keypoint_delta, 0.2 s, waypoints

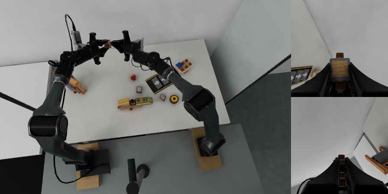R -162 632 533, -86 21 46, -4 88 -48, 12. L -202 624 520, 51 43 74, 5 -88 48, 31. Camera 908, -2 93 37, 100 2 0

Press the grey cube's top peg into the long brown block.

R500500500500511494500489506 L500500500499527485502473515
